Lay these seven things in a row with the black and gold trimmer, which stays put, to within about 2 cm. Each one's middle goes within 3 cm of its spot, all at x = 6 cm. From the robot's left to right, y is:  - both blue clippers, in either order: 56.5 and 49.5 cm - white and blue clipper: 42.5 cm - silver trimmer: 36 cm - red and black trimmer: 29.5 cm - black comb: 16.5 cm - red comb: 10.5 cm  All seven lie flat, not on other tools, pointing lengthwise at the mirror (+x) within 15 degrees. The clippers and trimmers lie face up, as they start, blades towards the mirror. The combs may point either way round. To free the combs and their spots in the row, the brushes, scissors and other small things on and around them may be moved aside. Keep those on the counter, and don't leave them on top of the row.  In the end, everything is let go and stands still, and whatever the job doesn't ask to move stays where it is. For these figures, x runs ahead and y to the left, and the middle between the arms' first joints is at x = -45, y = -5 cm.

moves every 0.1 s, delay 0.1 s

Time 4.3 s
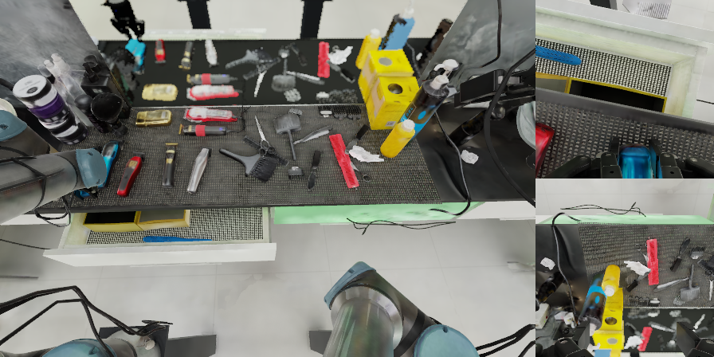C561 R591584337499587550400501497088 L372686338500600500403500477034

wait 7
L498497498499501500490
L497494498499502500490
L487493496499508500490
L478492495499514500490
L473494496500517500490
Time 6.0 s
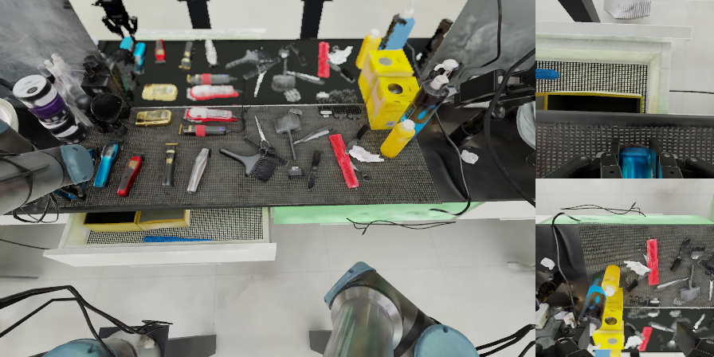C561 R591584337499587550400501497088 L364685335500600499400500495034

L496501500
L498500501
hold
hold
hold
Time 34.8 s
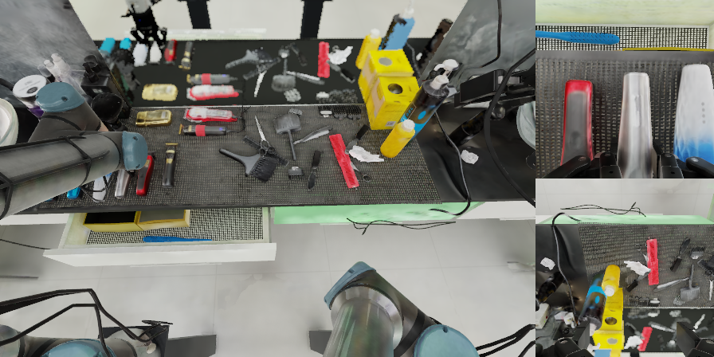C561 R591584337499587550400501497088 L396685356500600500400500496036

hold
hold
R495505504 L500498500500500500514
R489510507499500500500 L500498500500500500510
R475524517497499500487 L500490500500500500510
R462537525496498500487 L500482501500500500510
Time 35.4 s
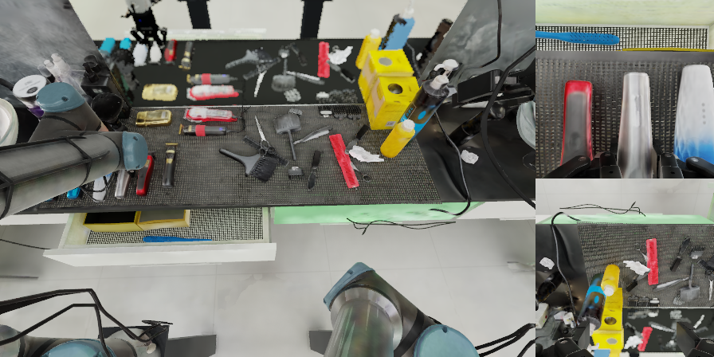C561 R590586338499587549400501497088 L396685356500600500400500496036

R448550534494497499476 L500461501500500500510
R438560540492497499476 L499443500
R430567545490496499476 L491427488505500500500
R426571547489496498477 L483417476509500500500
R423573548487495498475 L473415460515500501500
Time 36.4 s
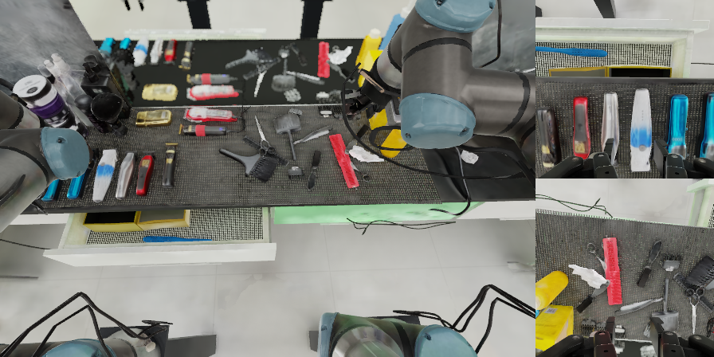C561 R551624363498596529401502487029 L384645339499598522400500496046

R422574549485494498500 L470450453514500501500
R423574549485494498500 L477462463509500501500
R423574549486494498500 L485476475506500500500
R423574549486494498500 L491486485503500500500
R423575548487495498500 L496493492
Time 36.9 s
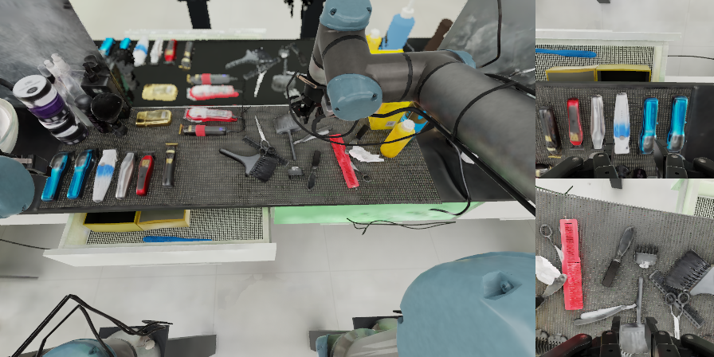C561 R528645378498599514402501481028 L376632327498594534400500495046

R423575548488495498500 L498497496
R429569544490496499500 L499499498
R435564541491496499500
R448551532493497499500
R459540525495498499500
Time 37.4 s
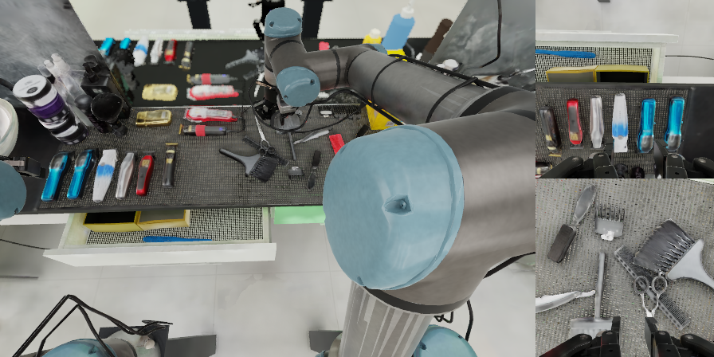C561 R507665391500600502403500476028 L376631326499594534400500495046

R473527516497499499500
R483517510
R491509505
R495505503
R498503501
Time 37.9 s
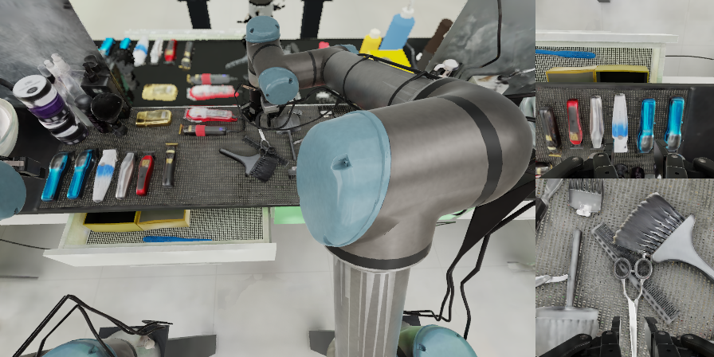C561 R500672395500600500403500475028 L375631326499594534400500496046

R499502501
hold
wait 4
R500507500
R499515500
R499527501
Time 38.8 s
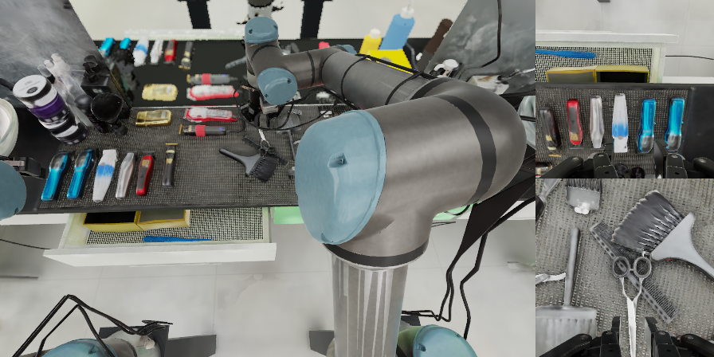C561 R500673396500600500403500475028 L376631326499594534400500496046

R499538500
R499538500
R499536500
R500529500
R500523500
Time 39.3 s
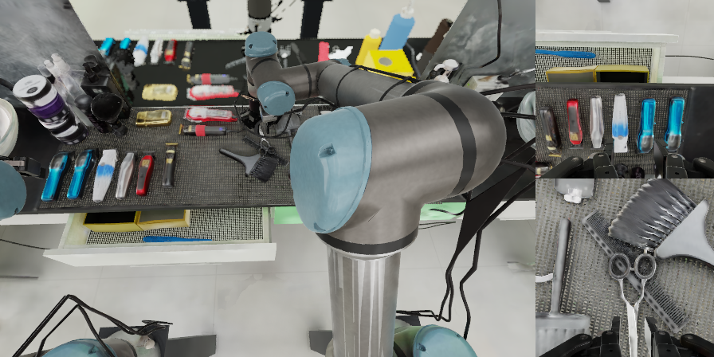C561 R499683396500600500403500475028 L376631326499594534400500496046

R500516500
R500511500
R500507499
R500505499
R500503499500500501472
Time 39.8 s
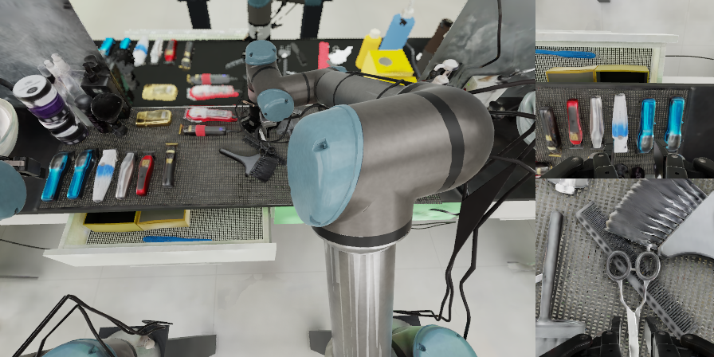C561 R499687396500600500403500475028 L376631326499594534400500496046

R500502499500500500472
R500502500500500500472
hold
R500501500500500500486
R500501500500500500487
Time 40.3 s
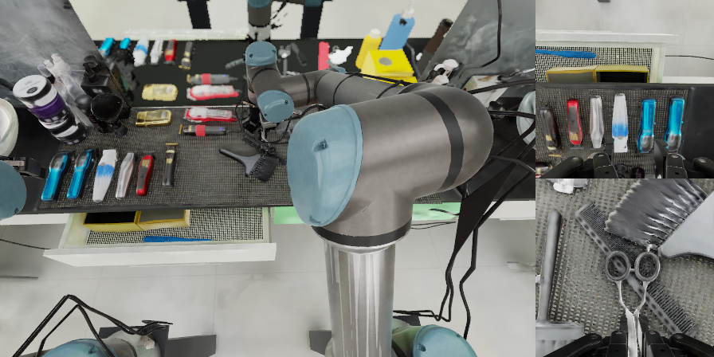C561 R499687396500600500403500475014 L376631326499594534400500496046

R500501500500500500487
hold
R500496499
R500492497
R501480493500498500490
R501469489500496500490
R503461468500482500490
R506458448500468500490
R509467428500450500490
R511476415500437500490
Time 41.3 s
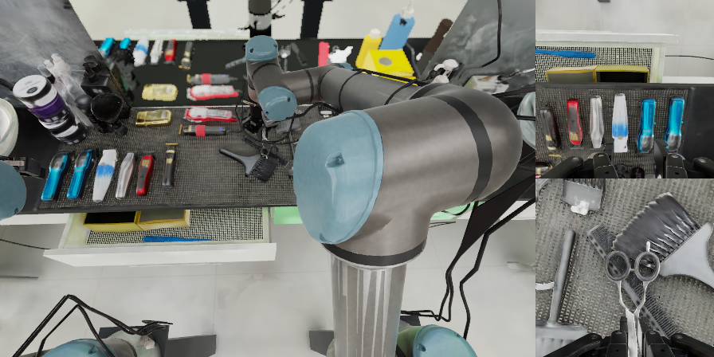C561 R500678387500600499409500459014 L376631326499594534400500496046

R512486408500428501490
R513492405500424501490
R514498402500423501490
R514502400500424501490
R512514415501437500490
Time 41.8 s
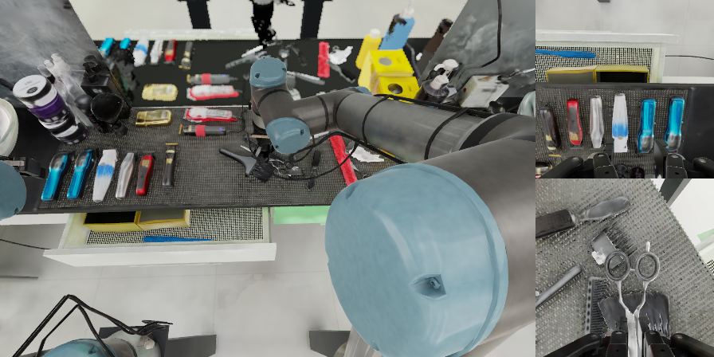C561 R505675359500600499462499408014 L376631326499594534400500496046

R510525430501450500490
R506529453501467500490
R504531472500481500490
R502526485500490500490
R501521493500495500490
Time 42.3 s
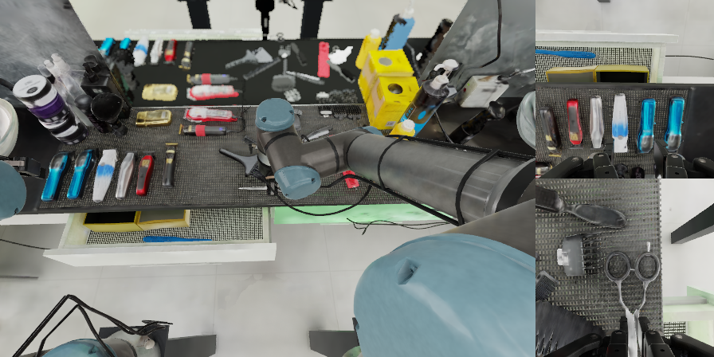C561 R507682343500600500501500400014 L376631326499594534400500496046

R500515496
R500509498
R500504499
hold
hold
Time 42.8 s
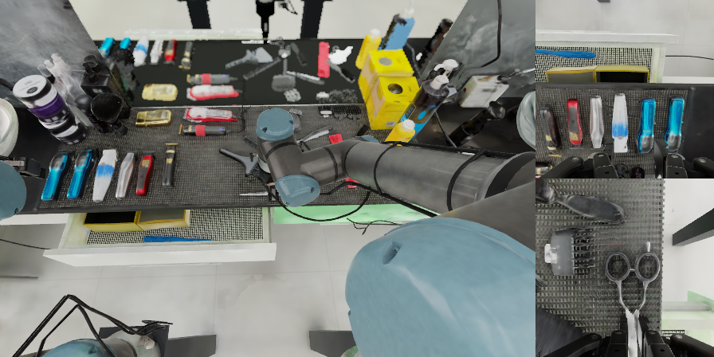C561 R507686342500600500504500400014 L376631326499594534400500496046

hold
hold
R500499500500500500514
R500499500500500500510
R500491500500500500510
R500482500500500500510
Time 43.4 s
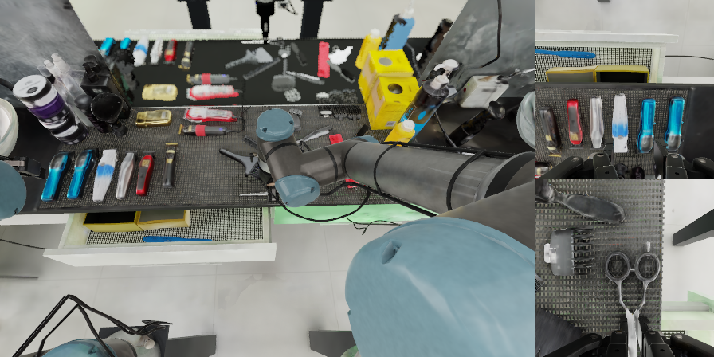C561 R507686342500600500504500400021 L376631326499594534400500496046

R497465509500505500510
R495449518500509500507
R489457545500521500520
R484469568501531500520
R479485588501541500516
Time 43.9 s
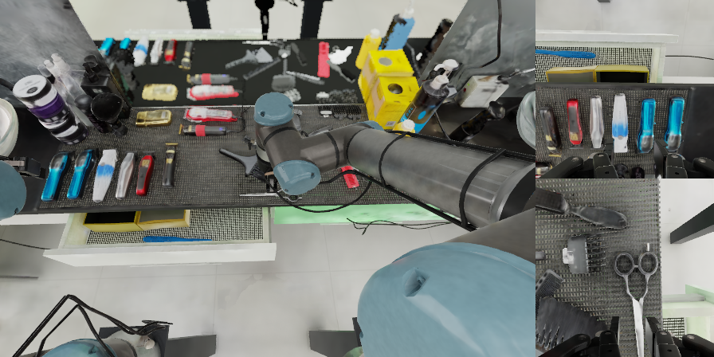C561 R505676348500600500494500400031 L376631326499594534400500496046

R477499601500547500515
R477506599500545500500
R479510594500540500500
R483510575500530500500
R487509559500522500500
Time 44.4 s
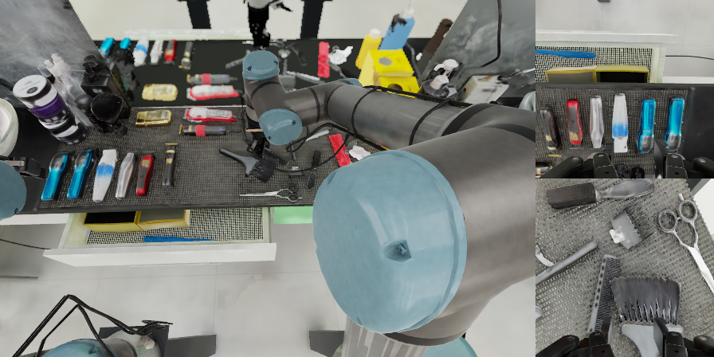C561 R499675373500600500455500411046 L376631326499594534400500496046

R492506539500514500500
R495504524500508500500
R498502513500504500500
R499501507
R500501504
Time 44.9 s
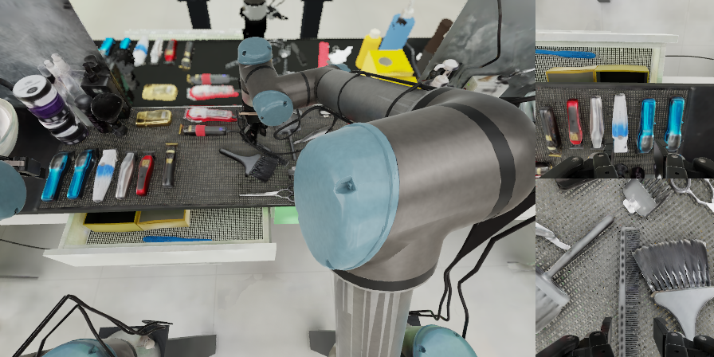C561 R496677385500600500443500418046 L376631326499594534400500496046

R501501502
hold
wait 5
R499506499
R498511499
R497518499
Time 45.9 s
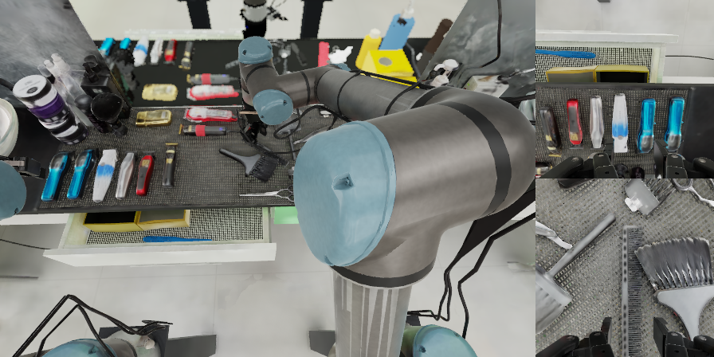C561 R496678386500600500442500418046 L376631326499594534400500496046

R496524499
R498525495
R501524491
R506518486
R511512481500501500500
